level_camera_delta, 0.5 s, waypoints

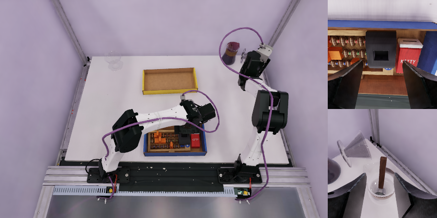R 485 791 720, 66 18 73, 74 0 -67, 43. L 86 881 372, -4 93 38, 100 2 4, 65. Camera 966, -2 87 49, 100 2 0

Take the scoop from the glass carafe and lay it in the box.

R512520518496516500497 L440460560519500501487
